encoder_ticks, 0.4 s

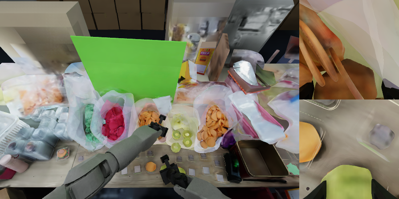R joints 1 -33 57 96 -47 -31 -30, 337 -41 36, 44 24 -87, 44 -90 -2, 52. L joints 31 14 -65 -56 52 32 -16, 612 -16 28, 45 -21 -87, -45 -89 -2, 82. Torso joints -100. Base. Camera 159 59 943, 63 0 -78, 0 -100 0
2060,1670,2696,3139,1514,1699,1706,52,2396,2211,1309,1409,2635,2416,1867,82,-100,0,0,2048

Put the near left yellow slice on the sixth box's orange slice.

2060,1670,2696,3139,1514,1699,1706,50,2396,2207,1307,1420,2632,2409,1872,84,-100,0,0,2048
